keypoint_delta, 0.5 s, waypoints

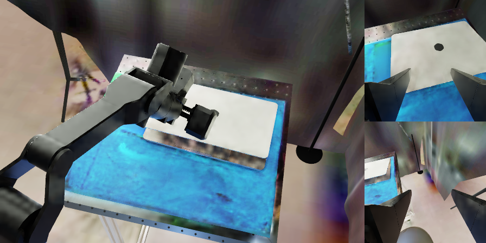R 289 533 138, 37 63 68, 84 8 -53, 68. L -7 645 518, 32 80 51, 85 -1 -52, 67. Camera 762, -1 79 61, 100 1 0

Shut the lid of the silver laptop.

R487541582477490509490500515 L512564534496505498485504497
